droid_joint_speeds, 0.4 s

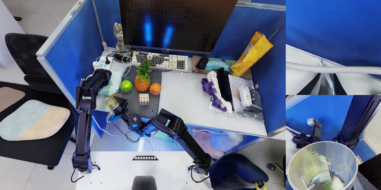R joints 61 136 67 80 16 -67, 334 181 125, 71 68 17, 23 -45 86, 76. L joints -7 145 121 -71 -50 -112, 479 389 13, -1 77 -64, 98 15 16, 19. Camera -116 19 902, 54 -1 -84, 0 -100 1

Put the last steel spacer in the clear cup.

[0.00, 0.00, 0.00, 0.00, 0.00, 0.00, 0.60, 0.00, -0.03, -0.05, 0.04, 0.01, 0.01, 1.00]
